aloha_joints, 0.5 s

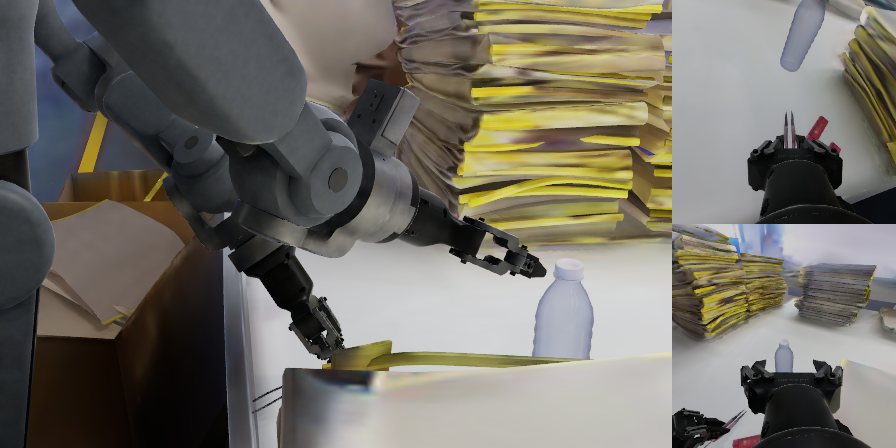R joints -61 -13 -26 115 84 20 6, 443 -421 228, 85 18 -50, 21 -98 0, 89. L joints 32 -85 56 -82 -90 18 -47, 364 -266 18, 37 -50 -78, -48 -82 31, 22. Camera -80 -1118 603, 41 83 -37, 90 -44 0
[0.553, -1.479, 0.975, -1.439, -1.563, 0.310, -0.823, 0.22, -1.060, -0.233, -0.451, 2.002, 1.463, 0.350, 0.104, 0.87]

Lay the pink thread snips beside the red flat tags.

[0.553, -1.479, 0.975, -1.439, -1.563, 0.310, -0.823, 0.35, -1.060, -0.233, -0.451, 2.002, 1.463, 0.350, 0.104, 0.88]
